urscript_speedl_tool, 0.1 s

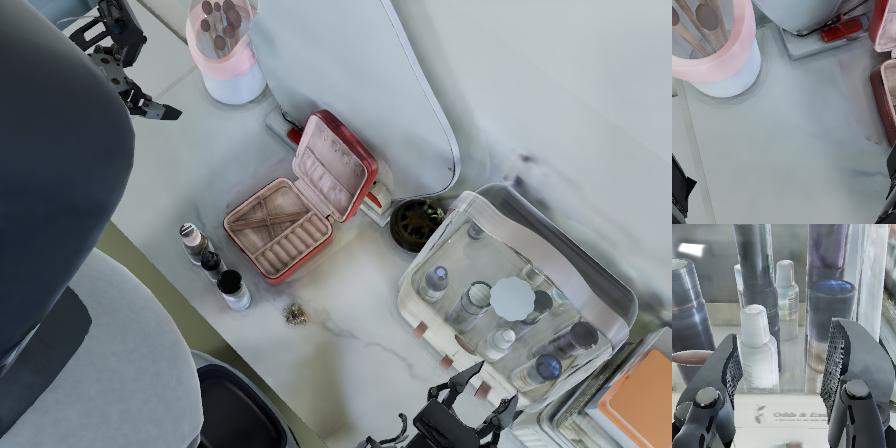R 201 797 98, 69 -14 71, 72 0 -70, 49. L -261 796 541, 71 58 40, 50 -1 -87, 121. Camera 1021, 0 93 36, 100 0 0

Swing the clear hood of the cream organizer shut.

speedl(in_tool([-0.112, 0.007, 0.032, -0.01, -0.23, 0.02]), a=5) # right
rq_move(152) # right
speedl(in_tool([0.000, 0.000, 0.000, 0.00, 0.00, 0.00]), a=5) # left
rq_move(0) # left
